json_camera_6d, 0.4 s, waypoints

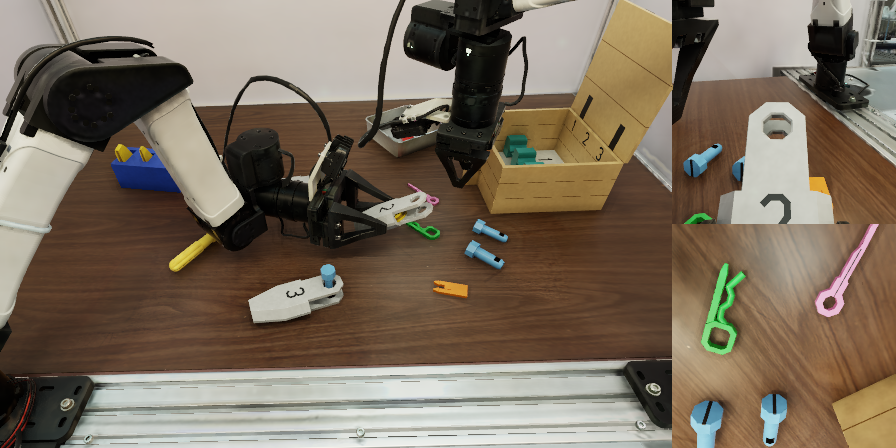R 185 -77 611, 9 71 70, 46 -65 60, 38. L 62 -13 581, 95 16 -25, -30 63 -72, 49. Camera 454, -3 -75 -66
{"right": {"position": [0.185, -0.077, 0.611], "rotation": [-0.881, -0.272, 0.386, 0.464, -0.648, 0.603], "gripper": 0.038}, "left": {"position": [0.062, -0.013, 0.581], "rotation": [-0.040, -0.759, -0.649, -0.298, 0.629, -0.718], "gripper": 0.049}}

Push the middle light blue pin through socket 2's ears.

{"right": {"position": [0.205, -0.066, 0.601], "rotation": [-0.809, -0.238, 0.537, 0.567, -0.556, 0.608], "gripper": 0.038}, "left": {"position": [0.063, -0.015, 0.580], "rotation": [-0.047, -0.755, -0.654, -0.293, 0.636, -0.714], "gripper": 0.005}}
